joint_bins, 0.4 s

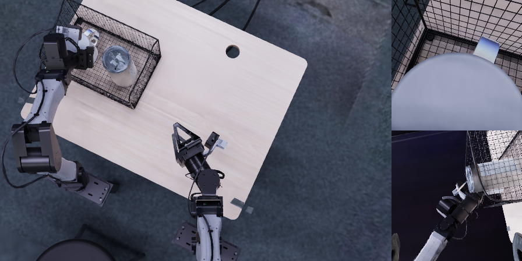R joints 26 60 19 37 -31 97, 259 -7 225, 54 84 -6, -15 3 -99, 98. L joints 28 94 55 -11 7 7, 382 410 99, 62 19 -76, 31 -95 2, 81. Camera 108 -142 1496, 14 7 -99, 44 -90 0

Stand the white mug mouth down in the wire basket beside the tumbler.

128 128 128 128 128 128 255 128 131 124 136 128 128 159
